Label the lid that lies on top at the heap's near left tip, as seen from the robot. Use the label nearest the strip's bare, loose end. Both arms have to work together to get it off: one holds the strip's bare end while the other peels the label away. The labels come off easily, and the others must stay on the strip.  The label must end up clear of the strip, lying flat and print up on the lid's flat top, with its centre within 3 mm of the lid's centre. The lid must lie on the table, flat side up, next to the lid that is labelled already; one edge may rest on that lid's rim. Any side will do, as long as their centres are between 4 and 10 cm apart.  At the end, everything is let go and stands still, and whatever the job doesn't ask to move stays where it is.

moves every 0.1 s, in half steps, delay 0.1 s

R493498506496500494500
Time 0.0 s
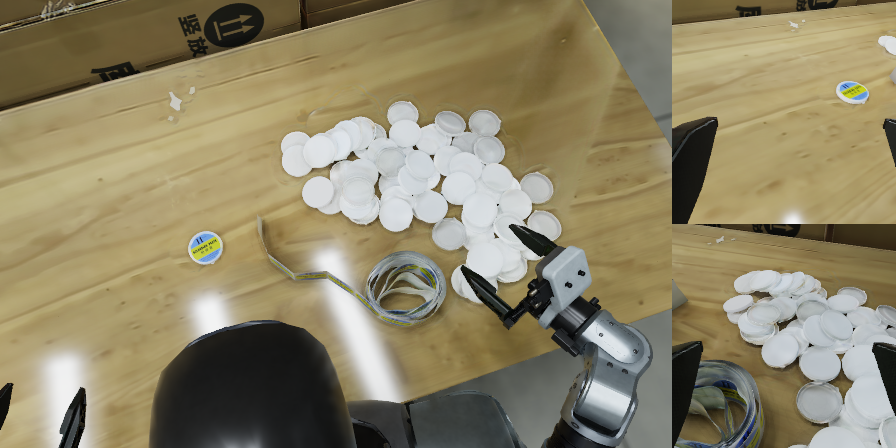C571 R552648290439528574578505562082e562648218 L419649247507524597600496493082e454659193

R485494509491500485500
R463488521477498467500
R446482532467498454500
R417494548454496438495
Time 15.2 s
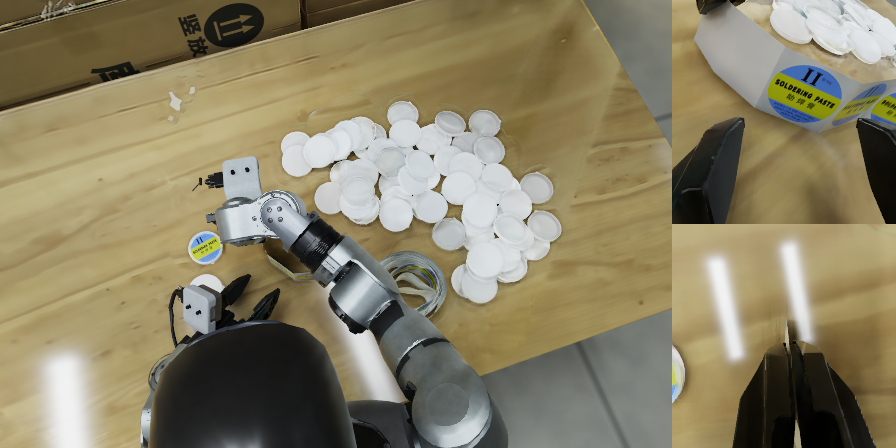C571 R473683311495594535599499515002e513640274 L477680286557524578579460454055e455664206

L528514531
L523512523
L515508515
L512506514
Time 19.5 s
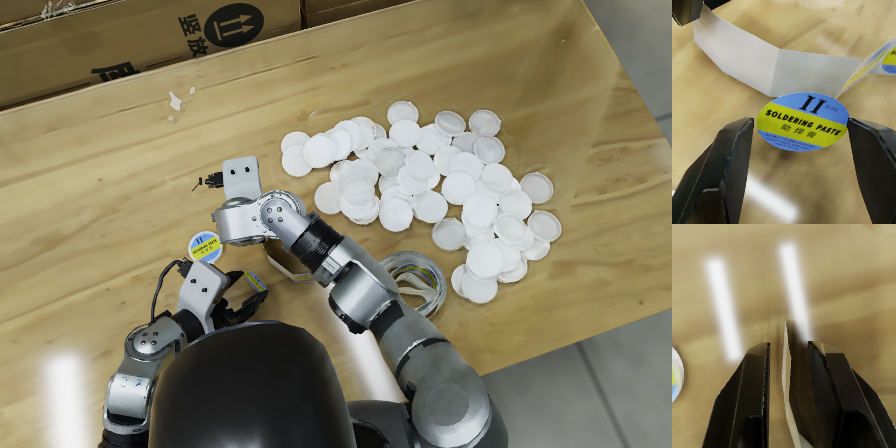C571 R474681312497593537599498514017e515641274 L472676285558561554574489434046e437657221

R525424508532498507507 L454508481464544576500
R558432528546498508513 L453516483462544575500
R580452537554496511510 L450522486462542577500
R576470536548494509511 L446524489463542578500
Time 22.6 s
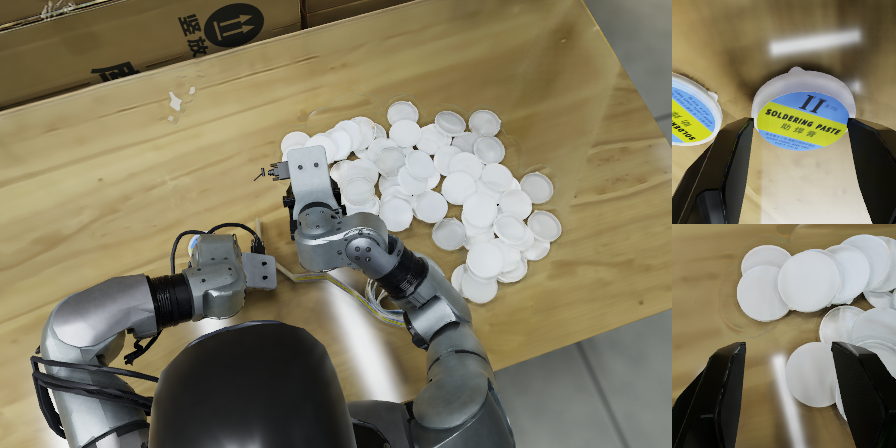C571 R495668322490566574599499514041e536650269 L455687284472596498510500400046e441625261

L499506497
L500504496
L500504496
L500504496
L499504497
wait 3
L501502498498500499514
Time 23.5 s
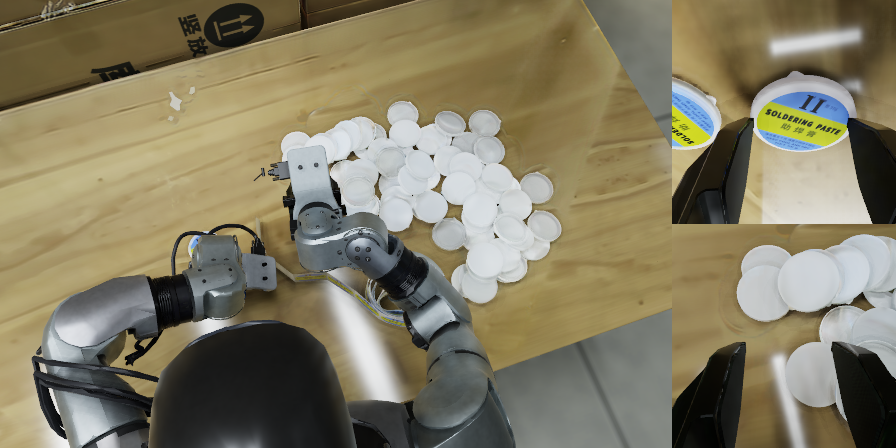C571 R495668322490566574599499514041e536650269 L455687284471596497509500400046e441625261

L501500498498500499507
hold
hold
hold
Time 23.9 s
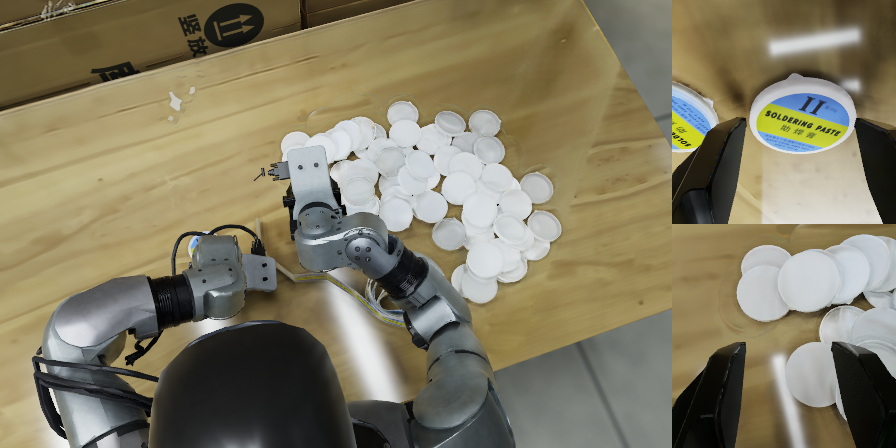C571 R495668322490566574599499514041e536650269 L455688284471596497509500400053e441625261

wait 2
L499492502
L499486502
L497486503502500484482
L494492500502500468482
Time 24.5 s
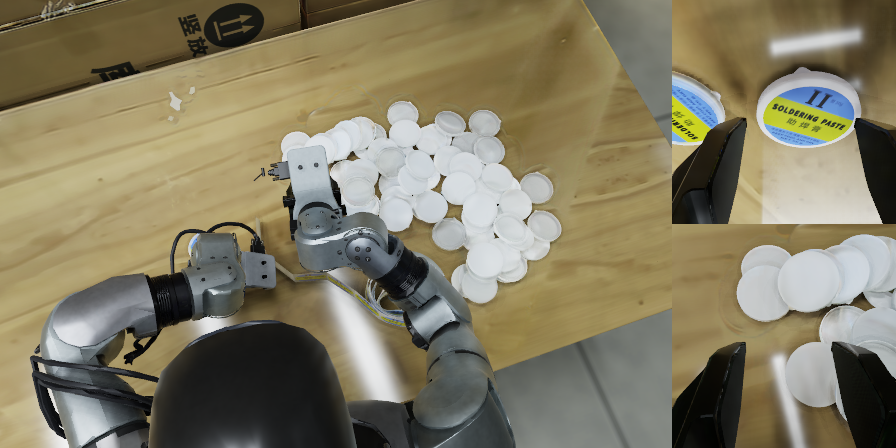C571 R495668322490566574599499514041e536650269 L454686285473596497510500400044e440624260

L500498500503502473482
L512502503502506486491
L512506503502504494500
L506510502
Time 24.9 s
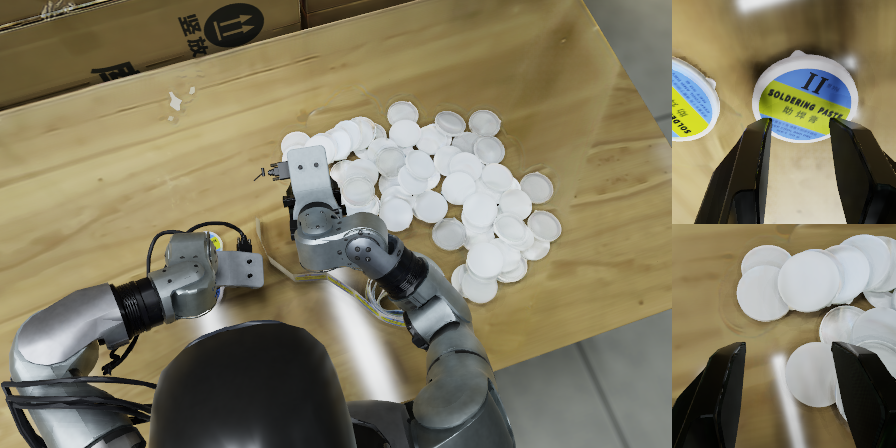C571 R495668322490566574599499514041e536650269 L453686284484599497510499400028e435624257

L503510503
L503510503
L503506503
L503506503
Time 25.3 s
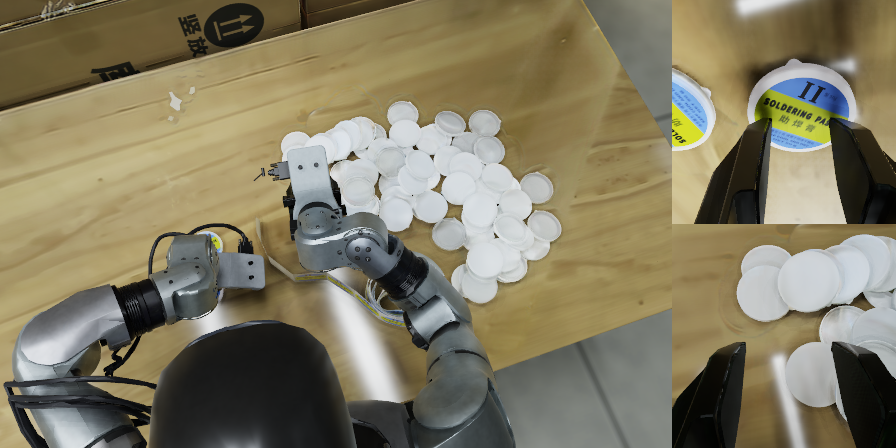C571 R495668322490566574599499514041e536650269 L453687284484599497510499400027e435625257

L503506503
L503506503
L503506503
L503506503
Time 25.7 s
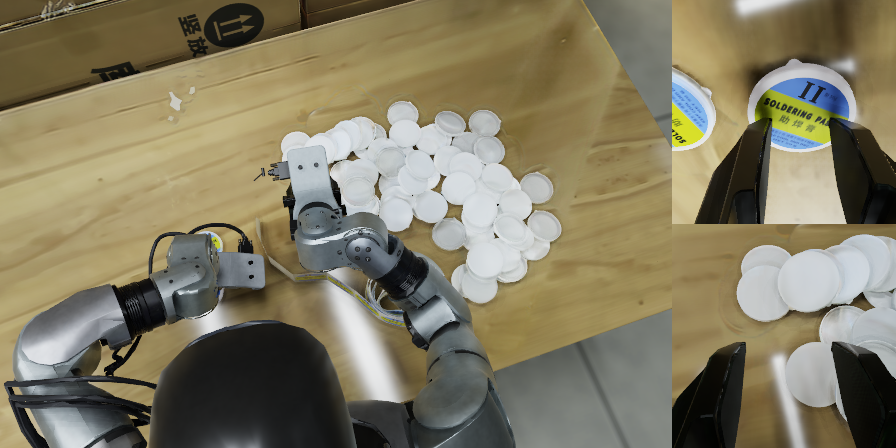C571 R495668322490566574599499514041e536650269 L453687284484599497510499401027e434624256

L504506502
L503506503
L503506503
L504506502
L504506502
L503506503
L503506503
L504494502
L504484502
L501458498503502482522
L500438496503500467522
L505434493504502458530
L518440494505506457520
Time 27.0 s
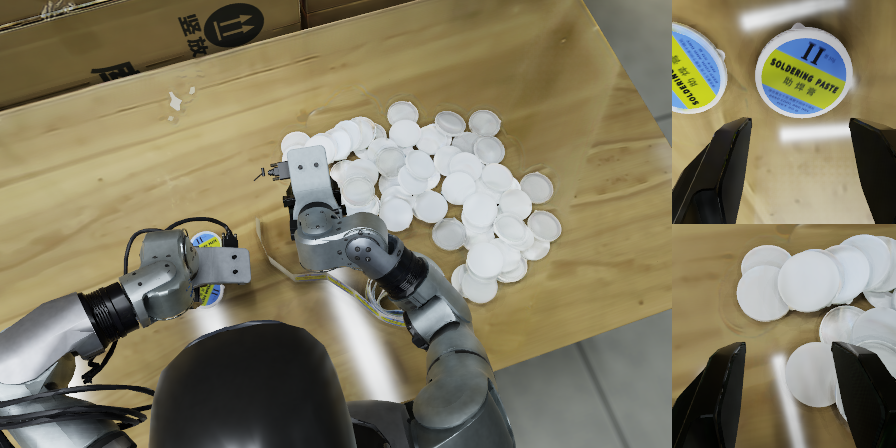C571 R495668322490566574599499514041e536650269 L451679284498600500512500401058e429620251

L515456495505506467516
L514470497503504477508
L512484498501504487500
L506492500500500494500
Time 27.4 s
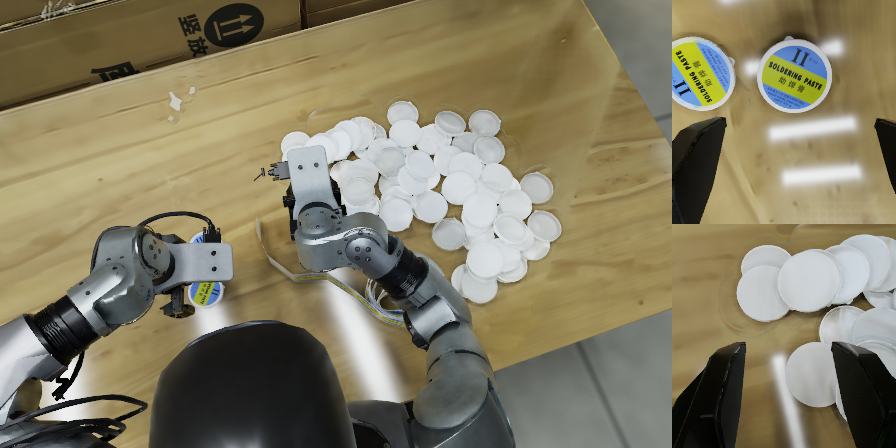C571 R495668322490566574599499514041e536650269 L452673283512599502510501400074e424618246

L504496502
hold
hold
hold
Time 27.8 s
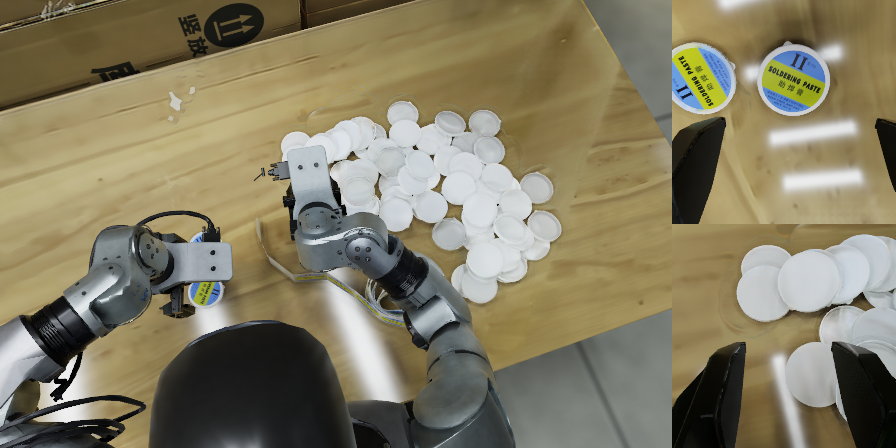C571 R495668322490566574599499514041e536650269 L453672283513599502509501400074e424617246

hold
hold
hold
hold
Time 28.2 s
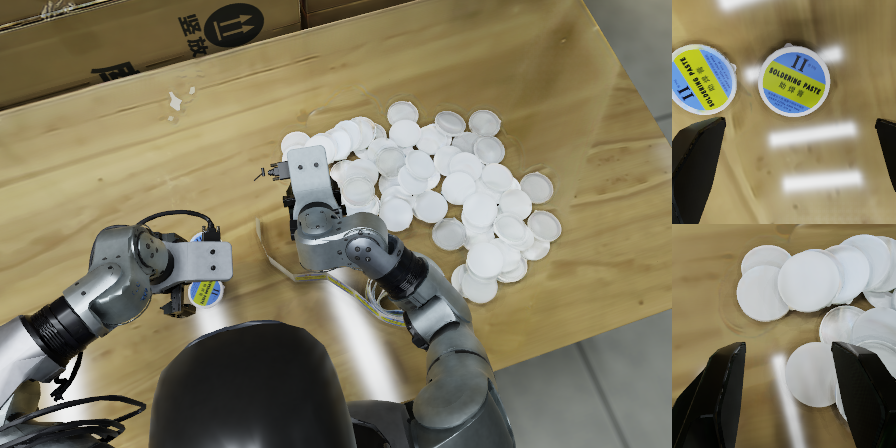C571 R495668322490566574599499514041e537650269 L453672283514599502510501400074e424617245

hold
hold
hold
hold
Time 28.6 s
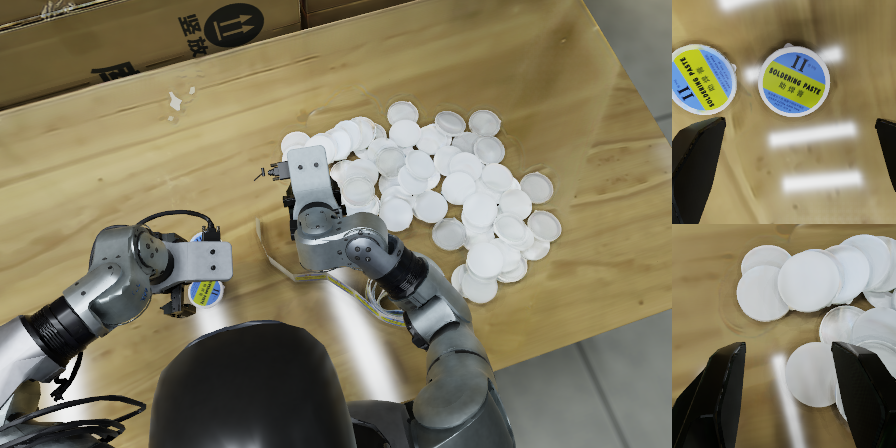C571 R495668322490566574599499514041e537650269 L453672283514599502510501400074e424617245

hold
hold
hold
hold
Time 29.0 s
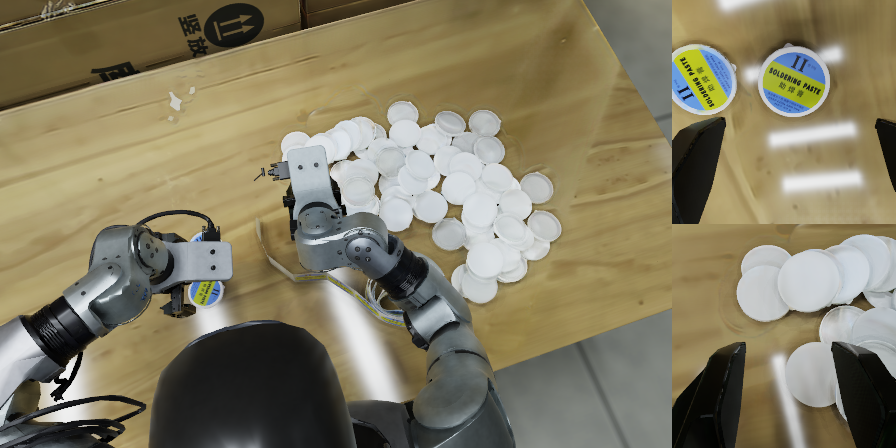C571 R495668322490566574599499514041e537650269 L453672283514599502510501400074e424617245

hold
hold
hold
hold
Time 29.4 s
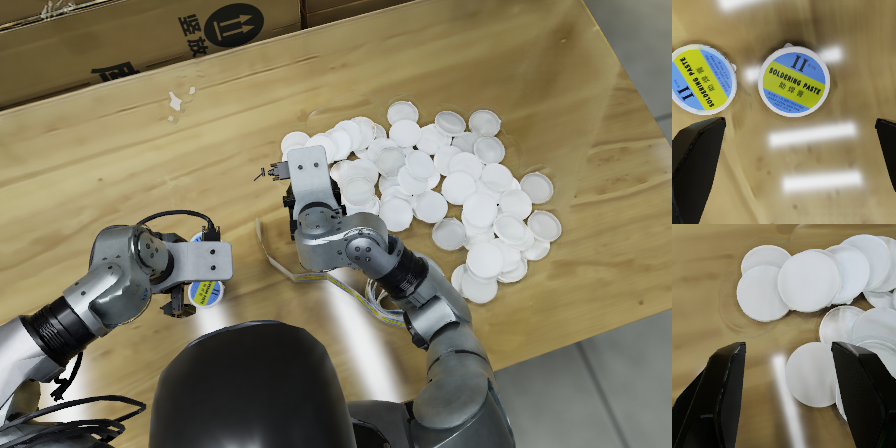C571 R495668322490566574599499514041e537650269 L453672283514599502510501400074e424617245

done
